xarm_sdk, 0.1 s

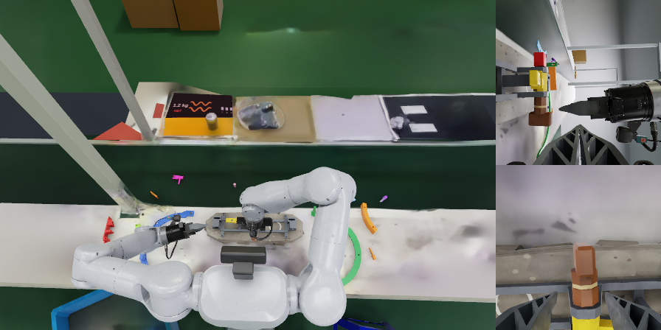R 297 -19 133, -4 1 -100, 6 100 0, 34. L 295 184 160, 25 -97 -1, -2 -2 100, 0. Camera -124 -32 1317, 53 4 -85, 3 -100 -2
right.set_servo_cartesian([296.6, -19.3, 133.1, 179.7, -2.3, 176.6])
right.set_gripper_position(349)
left.set_servo_cartesian([294.6, 183.8, 159.8, 90.8, -1.7, 14.6])
left.set_gripper_position(0)

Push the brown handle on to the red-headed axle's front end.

right.set_servo_cartesian([296.6, -18.0, 129.0, 179.7, -2.3, 175.3])
right.set_gripper_position(354)
left.set_servo_cartesian([294.8, 183.9, 159.9, 90.8, -1.7, 14.7])
